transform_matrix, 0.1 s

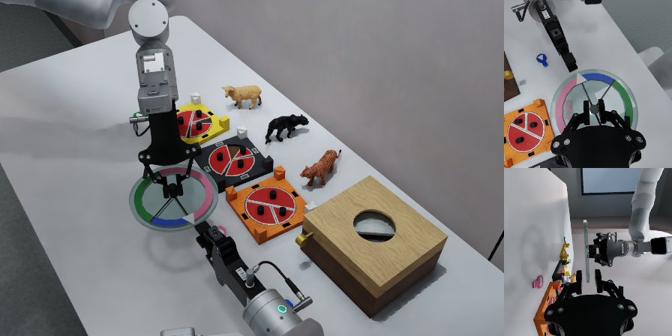R 415 -107 114, 0 100 1, 0 -1 100, 21. L 416 -8 131, -29 -65 -70, -92 40 0, 14. Camera 203 -529 717, 41 58 -70, 82 -57 0
right matrix: -1.000 -0.001 -0.002 0.415 -0.002 -0.008 1.000 -0.107 -0.001 1.000 0.008 0.114; gripper: 0.021
left matrix: -0.283 -0.915 -0.287 0.416 -0.643 0.403 -0.652 -0.008 0.712 0.000 -0.702 0.131; gripper: 0.014

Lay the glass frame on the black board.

right matrix: -0.993 0.042 0.112 0.421 0.114 0.060 0.992 -0.131 0.035 0.997 -0.064 0.117; gripper: 0.022
left matrix: -0.184 -0.965 -0.187 0.427 -0.678 0.262 -0.687 -0.002 0.712 0.000 -0.702 0.128; gripper: 0.000
